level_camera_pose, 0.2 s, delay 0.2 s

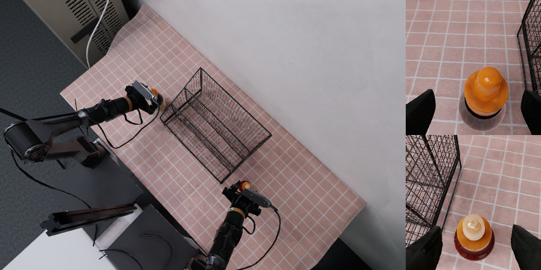R 157 928 19, 37 72 59, 84 0 -54, 64. L -204 939 387, 51 68 53, 71 1 -70, 80. Camera 1066, 0 97 23, 100 0 0
R539732255537572559584500446064 L449735347551568553571501430080

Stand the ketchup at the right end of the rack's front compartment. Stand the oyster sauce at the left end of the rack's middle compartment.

R540734256538571560585500447064 L452731348548572550572500431080
